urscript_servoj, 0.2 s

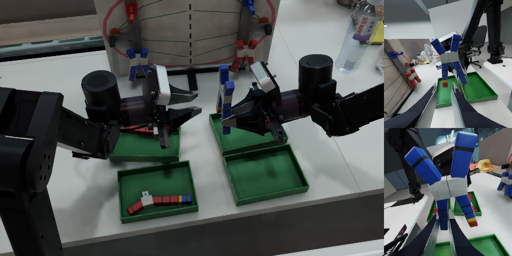R joints 19 103 43 43 -72 -4, 297 -25 144, -5 100 -9, 97 3 -24, 15. L joints -17 106 46 58 71 16, 336 32 159, 4 -100 0, -98 -4 -20, 28. Camera -148 109 715, 60 -8 -79, -14 -99 0
servoj([0.3400, 1.7917, 0.7517, 0.7425, -1.2633, -0.0730]) # right
rq_move(210) # right
servoj([-0.3014, 1.8576, 0.8074, 1.0161, 1.2340, 0.2729]) # left
rq_move(174) # left

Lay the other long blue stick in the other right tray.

rq_move(255) # right
servoj([-0.3529, 1.9073, 0.8481, 1.0706, 1.2000, 0.2390]) # left
rq_move(173) # left
